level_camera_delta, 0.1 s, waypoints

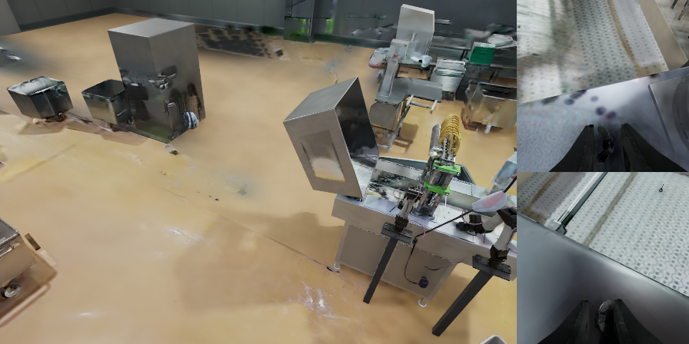R 1560 1739 1529, -1 66 75, 100 1 1, 17. L 1222 1739 1714, 49 67 56, 76 0 -65, 17. Camera 1912, 0 62 78, 100 0 0

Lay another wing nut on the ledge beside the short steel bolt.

R504504494500502499515 L492506496499497503514
